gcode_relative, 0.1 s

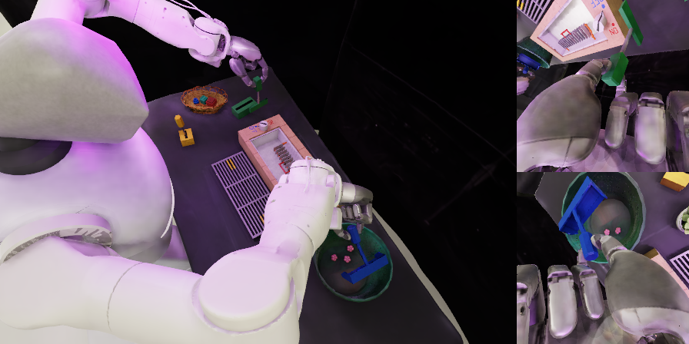R 531 -308 193, 2 -69 -73, -100 -1 -2, 19, tips -46 -81 197, -43 -108 195, -26 -77 97, -6 -79 92, 12 -86 83. L 559 262 208, 13 -34 -93, 97 23 5, 17, tips -44 83 193, -43 113 194, -27 81 94, -5 83 90, 13 89 80. Camera 208 -429 891, 24 47 -85, 89 -46 0

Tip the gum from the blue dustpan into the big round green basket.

T1 G91 G1 X-0.7 Y-0.8 Z0.7 A0.3 B-0.1 C-0.1 S0.0
T2 G91 G1 X-3.7 Y24.5 Z-11.1 A0.0 B0.6 C1.8 S0.0
